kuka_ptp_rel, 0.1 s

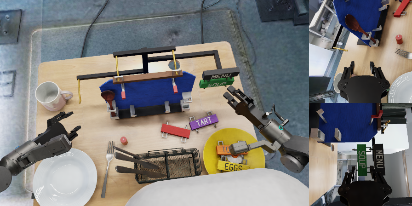R joints 30 78 -92 -106 -31 9 -53, 374 -228 189, 83 56 -1, 1 1 100, 41. L joints 11 93 40 -111 -16 -21 5, 360 264 149, 63 -59 -51, -75 -29 -59, 45. Camera 96 43 912, 36 -5 -93, -13 -99 0

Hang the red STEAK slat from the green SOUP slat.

R: GRIP(42.0)
L: PTP_REL {A1 -0.80, A2 -1.86, A3 -0.81, A4 -0.77, A5 0.56, A6 2.43, A7 -3.93}
L: GRIP(45.8)
